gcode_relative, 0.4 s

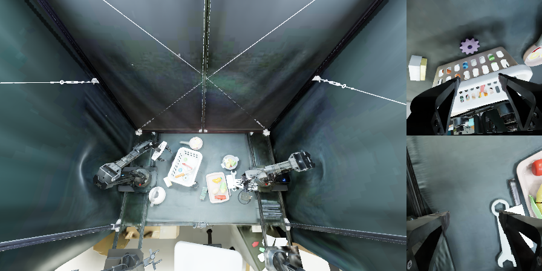R -98 -280 130, -28 -6 -96, 23 97 -12, 56. L 149 271 134, -8 -40 -91, 84 -51 16, 60. Camera -231 25 1269, 44 -2 -90, -1 -100 2

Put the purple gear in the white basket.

T1 G91 G1 X0.0 Y0.0 Z0.0 A0.0 B0.0 C0.0 S56.1
T2 G91 G1 X-5.1 Y-10.5 Z-41.1 A2.1 B3.8 C7.9 S60.4
